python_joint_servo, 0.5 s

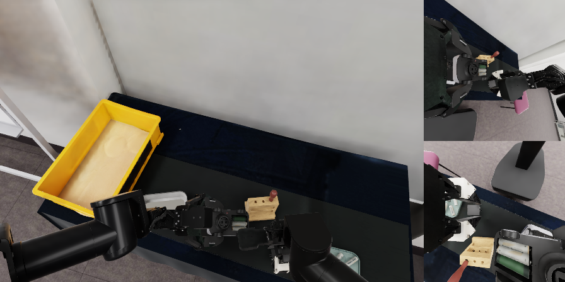R joints -45 -21 86 -69 23 30 62, 438 -105 37, 1 -2 -100, 92 38 0, 47. L joints -22 45 -61 -94 14 15 -20, 444 70 192, 38 -63 -68, -92 -29 -25, 76. Camera 179 20 1058, 51 17 -84, 31 -95 0
right.servo_j([-0.790, -0.362, 1.500, -1.206, 0.403, 0.526, 1.089])
right.gripper.move(0.047)
left.servo_j([-0.392, 0.785, -1.065, -1.634, 0.247, 0.267, -0.356])
left.gripper.move(0.076)

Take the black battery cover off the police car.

right.servo_j([-0.779, -0.328, 1.505, -1.123, 0.395, 0.484, 1.054])
right.gripper.move(0.001)
left.gripper.move(0.036)
